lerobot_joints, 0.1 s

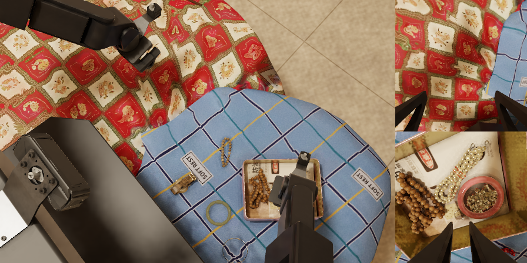R joints -46 18 92 -44 -70 -3 46, 460 -171 64, 6 3 -100, 51 -86 1, 22. L joints 47 -54 -86 95 93 46 -37, 387 327 208, 19 2 -98, 12 -99 1, 89. Camera 137 -203 1285, 21 25 -95, 77 -64 0
{"right_j1.pos": -45.9, "right_j2.pos": 17.7, "right_j3.pos": 91.9, "right_j4.pos": -44.0, "right_j5.pos": -70.2, "right_j6.pos": -3.3, "right_j7.pos": 46.1, "right_grip.pos": 22, "left_j1.pos": 47.2, "left_j2.pos": -54.2, "left_j3.pos": -85.8, "left_j4.pos": 95.4, "left_j5.pos": 93.0, "left_j6.pos": 46.3, "left_j7.pos": -37.1, "left_grip.pos": 89}

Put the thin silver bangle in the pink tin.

{"right_j1.pos": -47.4, "right_j2.pos": 28.2, "right_j3.pos": 95.3, "right_j4.pos": -66.2, "right_j5.pos": -66.0, "right_j6.pos": -5.0, "right_j7.pos": 49.8, "right_grip.pos": 26, "left_j1.pos": 47.2, "left_j2.pos": -54.2, "left_j3.pos": -85.8, "left_j4.pos": 95.4, "left_j5.pos": 93.0, "left_j6.pos": 46.3, "left_j7.pos": -37.1, "left_grip.pos": 90}
